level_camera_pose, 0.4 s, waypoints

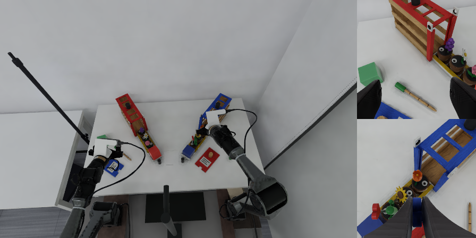R 131 812 493, -11 77 63, 99 0 17, 8. L -330 805 395, 1 57 82, 100 6 -5, 70. Camera 1032, -2 83 56, 100 2 0
R533703373489577563599500517008 L417701349501557582600506495070

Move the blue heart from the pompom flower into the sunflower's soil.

R526701385489577563598500518000
